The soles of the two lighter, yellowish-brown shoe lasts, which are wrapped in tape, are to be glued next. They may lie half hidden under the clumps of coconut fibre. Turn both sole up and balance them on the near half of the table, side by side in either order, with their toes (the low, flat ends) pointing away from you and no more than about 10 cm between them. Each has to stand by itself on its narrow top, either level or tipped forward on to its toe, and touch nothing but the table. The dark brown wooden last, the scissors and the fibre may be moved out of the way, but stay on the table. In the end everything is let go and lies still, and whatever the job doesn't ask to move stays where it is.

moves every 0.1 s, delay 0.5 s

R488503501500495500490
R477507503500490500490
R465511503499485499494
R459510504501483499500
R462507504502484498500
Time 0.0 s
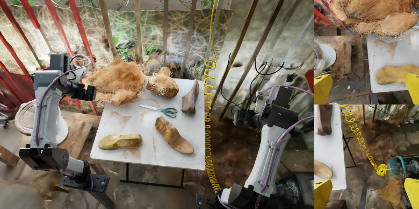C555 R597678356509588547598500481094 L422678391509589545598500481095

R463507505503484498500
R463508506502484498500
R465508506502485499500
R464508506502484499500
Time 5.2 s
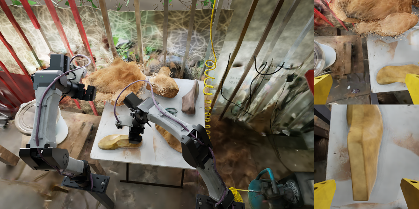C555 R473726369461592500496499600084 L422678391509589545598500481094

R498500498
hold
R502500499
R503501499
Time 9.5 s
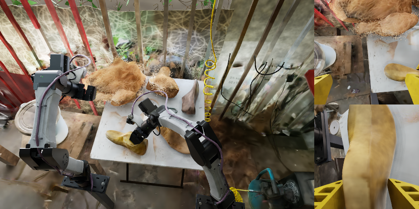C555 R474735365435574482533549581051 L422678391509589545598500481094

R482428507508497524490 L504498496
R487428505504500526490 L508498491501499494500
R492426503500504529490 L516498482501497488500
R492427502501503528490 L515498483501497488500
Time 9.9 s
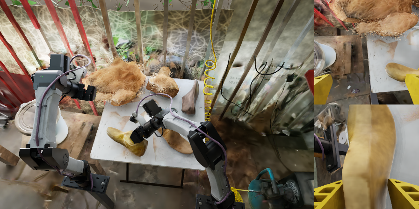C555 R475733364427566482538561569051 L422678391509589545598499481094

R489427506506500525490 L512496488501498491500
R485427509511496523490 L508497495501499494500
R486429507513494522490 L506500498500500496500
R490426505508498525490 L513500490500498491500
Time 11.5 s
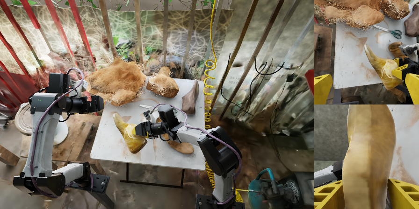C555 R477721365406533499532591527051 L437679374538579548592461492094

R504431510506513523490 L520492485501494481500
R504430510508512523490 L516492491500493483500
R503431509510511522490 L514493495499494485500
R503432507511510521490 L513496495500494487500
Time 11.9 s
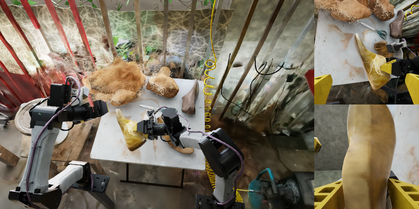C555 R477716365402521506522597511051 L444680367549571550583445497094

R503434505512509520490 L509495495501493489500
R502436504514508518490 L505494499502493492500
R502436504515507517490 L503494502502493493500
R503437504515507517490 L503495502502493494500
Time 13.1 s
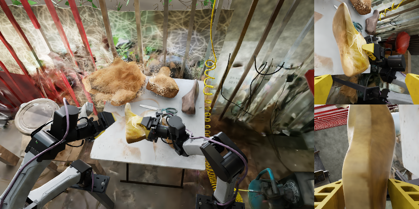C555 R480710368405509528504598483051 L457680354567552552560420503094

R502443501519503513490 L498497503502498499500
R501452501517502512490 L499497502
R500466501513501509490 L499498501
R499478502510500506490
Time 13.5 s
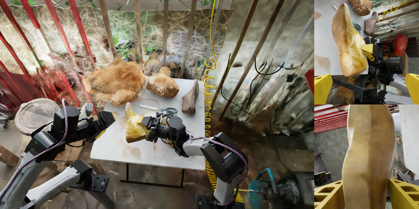C555 R480709369405508530503598481051 L457679354567551554558419505094

R499485502507500504490
R499490502505501503490
R499495502503500502490
hold
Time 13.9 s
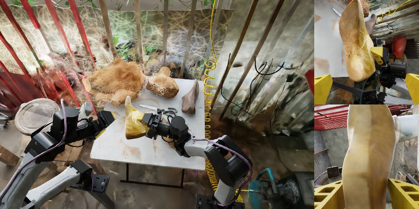C555 R481699368405498532495599491051 L457679355567549556557418504094

R499504502
R499507501
R499508501
R499508501
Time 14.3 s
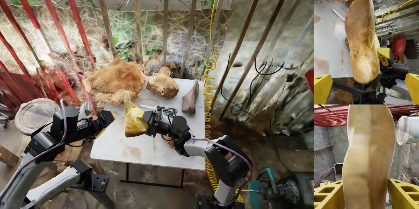C555 R481693369406491532490599498051 L457678355567549556557418504094

R500508501
R500507501
R500504501
R500503500
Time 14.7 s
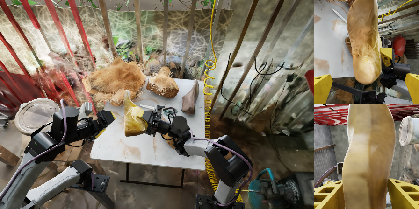C555 R481692369406489531489599500051 L457678355567549556557418504094

hold
hold
L502504502500502496500
L504508505500503492500
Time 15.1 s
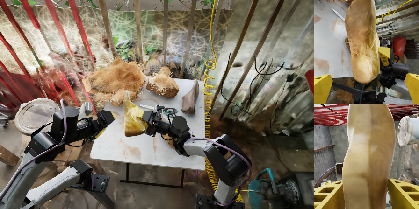C555 R481693369406490532489599499051 L457678355567549556557418504094

L508514509500506485500
L514516510501511481500
L518513510502514476500
L521507508504517474500
L522503507506517472500
L521500507507517472500
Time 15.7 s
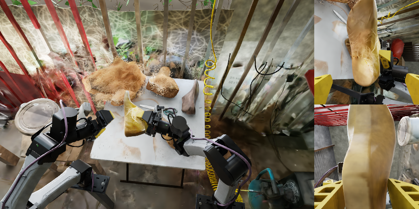C555 R480693369406490532489599499051 L456681357567547558553416507094

L521498507507515472500
L520495509507513473500
L521489510507510479500
L521485509507508485500
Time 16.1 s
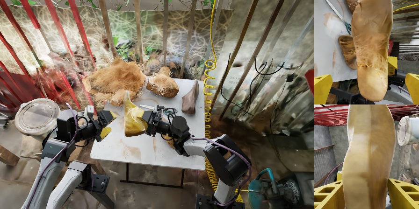C555 R480693369406490532489599499051 L458691362577534553535407509094

L521480506508506489500
L516484506508503492500
L511490507506500495500
L509494507504499497500
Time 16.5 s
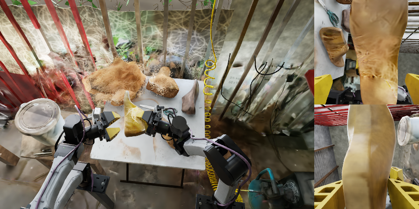C555 R480693369406490531490599499051 L463698366588513545511401507094

L508497506502499498500
L508498505
L508499506
L508498505
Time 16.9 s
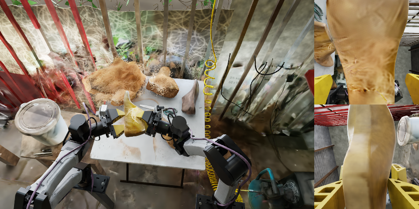C555 R480694369406491531490599499051 L470695368592503538502400503094

L505497504
L502496503
L501495503
L501496502
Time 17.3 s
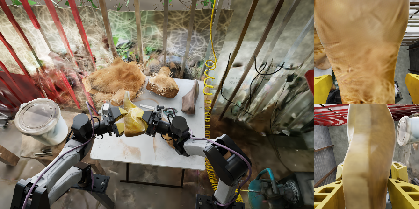C555 R480694369406491531490599499051 L472694369592501538500400502094

L501496501
L501497501
L501497500
L501498500
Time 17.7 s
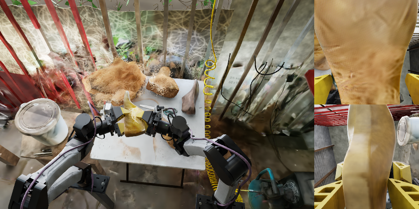C555 R480694369406491531490599499051 L474695370592501539500400502094

L501498500
L500498500
hold
hold
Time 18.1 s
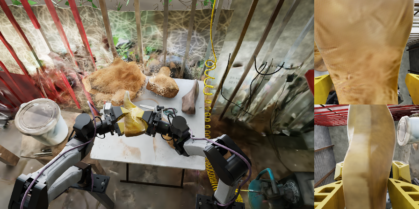C555 R480694369406491531490599499051 L474694370592500539500400501094

hold
hold
hold
hold
L500502500500500500489
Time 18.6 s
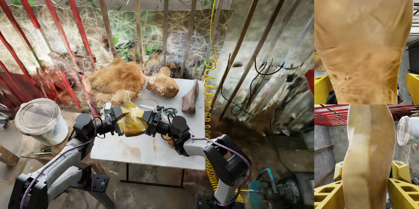C555 R480694369406491531490599499051 L474694370592500539500400501094

L500504500500500500489
L500504500500500500460
L500504500500500500460
R500503500 L500501499501500500460
R500503500 L500502500501499500460
R500502500 L500502500501499500460
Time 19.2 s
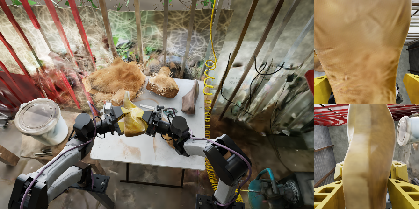C555 R480694369406491531490599499051 L474694370592500539500400500087

R500502500499500499523 L499502500
R500502500499500499523 L499502500
R500502500499500499520 L500502500
R499505500498500498500 L500496499503500499490
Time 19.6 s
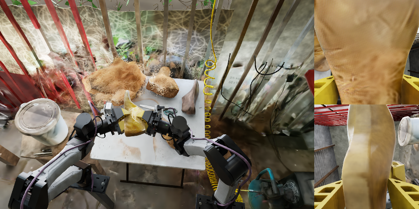C555 R481693369406490532489599500051 L474695371592501539500400502069

R499505500498500498500 L500495499503500499490
R499505500 L500495499503501499490
R513505495500499496500 L500494499503501499490
R526507491501498493500 L500494499503501499490
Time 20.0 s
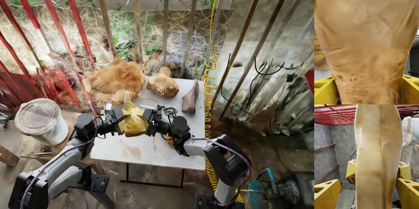C555 R481692369406489531488599501072 L474696371592502540501400504069

R538509486503497489512 L500496499504501503490
R543514486504496486512 L500499500504501507490
R534521487502495485507 L500500500503501508490
R525530490501493481500 L500500500504502514490
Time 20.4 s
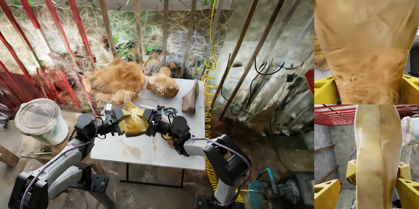C555 R481693369406489531489599500072 L474697371592503540501400504069

R520536493501491477500 L500498500505503519490
R517539497501490473500 L500497500507504523490
R515535500503490472500 L499501499506505526490
R513532499504489472500 L500509497504505528490
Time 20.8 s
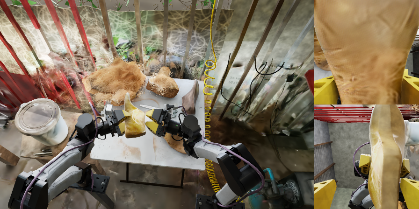C555 R492689366405492531494599509084 L474700371592506540505400505069

R515535497504489471500 L499516496502505529490
R516537495503489471500 L498518495501505529490
R517538495502489470500 L496516496501505529490
R518541495501489470500 L496513497502504528490
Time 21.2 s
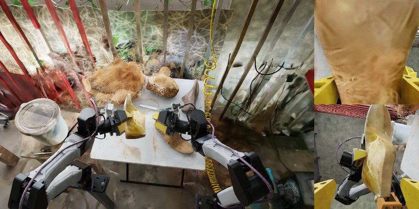C555 R499692366404507526512598517084 L474702371589523539523403503069

R520545496500490469500 L496510498503504528490
R522547495500491469500 L495509498503504528490
R523544494501492469500 L494509499502504528490
R523540495501492470500 L493509500502503528490
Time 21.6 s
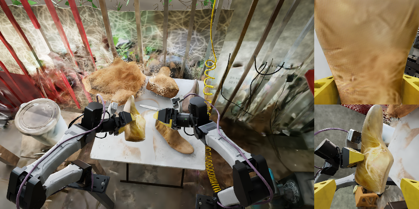C555 R503693369406527522533589532084 L474707371581547535550414500069

R523538496502492470500 L493510499502502528490
R523537497502491470500 L492510499502502528490
R524537496501491469500 L491510499501502528490
R524536496501492469500 L489510501501501529490
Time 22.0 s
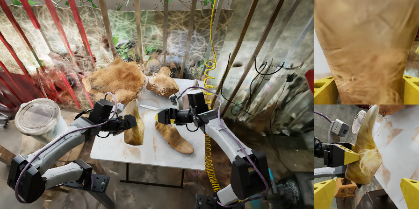C555 R507698371414547519551574544084 L474713370566568532573432496069

R523534495501491469500 L489510500501501530490
R523534494502491469500 L487510500502500530490
R523533496502491470500 L485511499501500531490
R523532496501492471500 L481514498501499527490
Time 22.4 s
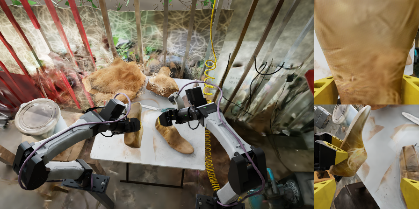C555 R512702374427565521564554555084 L474718370546583530588454491069

R521529496500493474500 L479515498501498523490
R519526495499495477500 L477514496501498519490
R516523493496496483500 L478509496501497516490
R513521493495497486500 L478510495500497513490
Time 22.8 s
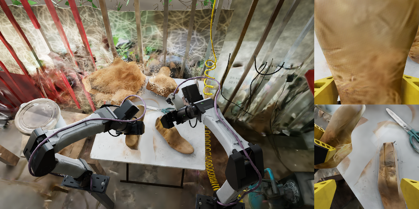C555 R517706376444579525571530564084 L475722370525592530597478486069

R511520493494498488500 L478512494499497512490
R509519492494498489500 L477513494498496511490
R508519491493498490500 L478513494498497510490
R507519491493498491500 L480513494499497509490
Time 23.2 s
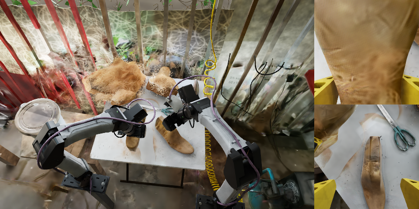C555 R521710377460587529571509570084 L475727370512594532598494483069

R508519491493498491500 L480513495499497509490
R507519491493499491500 L481510495499497509490
R506519490492499492500 L482506496499497509490
R505518490491499494500 L483504497499497509490
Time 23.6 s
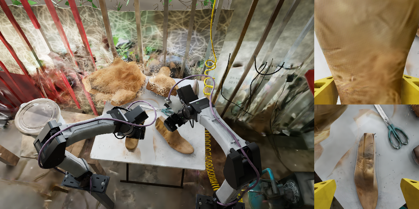C555 R523710378466589531570502571084 L474729370508594532599497483069

R505518489491499494500 L482504496499497509490
R505518490491499495500 L482504496499497509490
R505517490491500495500 L482504495499497509490
R504515490492500496500 L482504495498497509490
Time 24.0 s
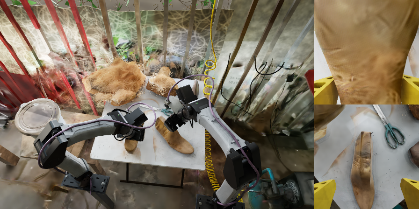C555 R524711378469589533569498572084 L473732369508594532599497483069

R503509492494500497500 L484504494498498508490
R502504494497500499500 L487504494497499506490
R500501497 L491502495498499504490
L495501496
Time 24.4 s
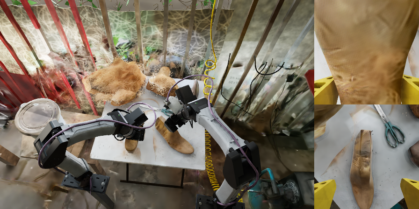C555 R524712378471590531569497572084 L473732370507594533599498484069

L497501498
hold
hold
hold
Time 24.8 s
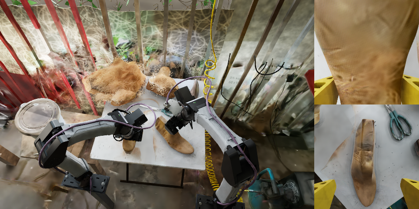C555 R525715376474593526569499573084 L470733369502595532599503486069

hold
R497504502498500498500 L501502500
R495508504496500496500 L501504500
R491514507493500492500 L501506500
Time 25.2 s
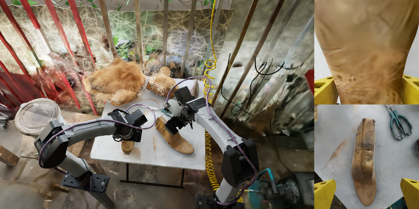C555 R525715376474593526569499573084 L469733368500595531599505486069

R491518507491500490500 L503506502
R495514504492501491500 L504505502
R498513501492502491500 L505504503
R500510501493502491500 L505504503
R499510502493502492500 L504504503
R500510500494502493500 L504504502
R502510499494502493500 L504505502
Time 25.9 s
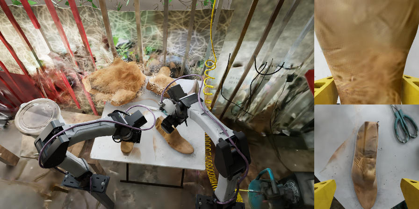C555 R521719378479596520567500574084 L468735368498595530599506486069

R501508499494502493500 L503507502
R500508501494501494500 L503508501
R501508499495501495500 L503508501
R504506497496501496500 L502510500
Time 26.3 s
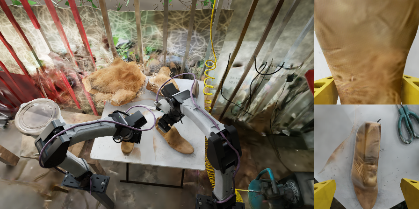C555 R519722380485598514567499574084 L468735368499595531599506486069

R504503496497502496500 L502513500
R503502498498501497500 L502513500
R503502499 L501512499
R503503498 L501512499
